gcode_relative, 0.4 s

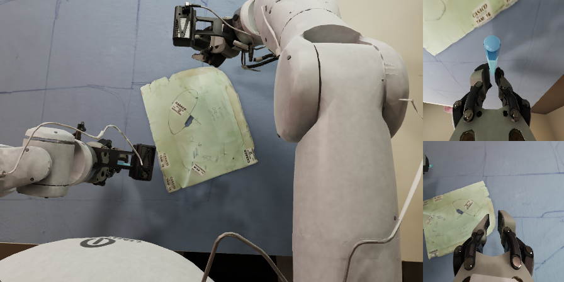R 513 4 91, 0 79 -62, 100 0 0, 17. L 281 180 54, 16 -2 -99, -98 11 -16, 7. Camera 149 -197 861, 22 20 -96, 4 -98 -19

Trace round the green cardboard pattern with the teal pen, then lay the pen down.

T1 G91 G1 X0.2 Y-2.0 Z0.2 A-0.2 B0.2 C-0.1 S54.1
T2 G91 G1 X23.5 Y46.4 Z-6.6 A9.9 B1.2 C-4.9 S0.0
